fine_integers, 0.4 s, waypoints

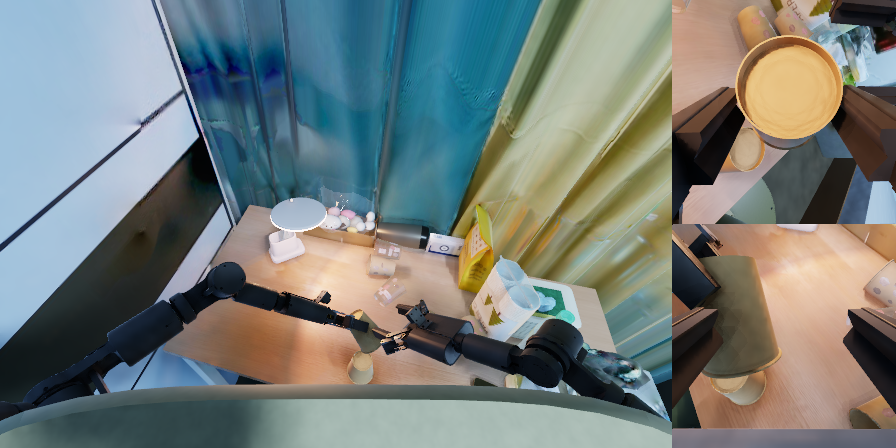R 458 -128 207, 53 55 -65, 69 -72 -4, 75. L 454 -54 188, -1 -85 -53, -47 -46 75, 55. Base. Camera 119 1 935, 66 -1 -75, 0 -100 1
45794,-12767,20694,-23953,-9418,-10801,7458,45432,-5449,18757,20733,-5302,2769,5525,0,0,0

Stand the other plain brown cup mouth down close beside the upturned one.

47885,-18098,16678,-27504,-4470,-9359,6899,43511,-1326,17489,21763,-10215,4176,5414,1,0,-6
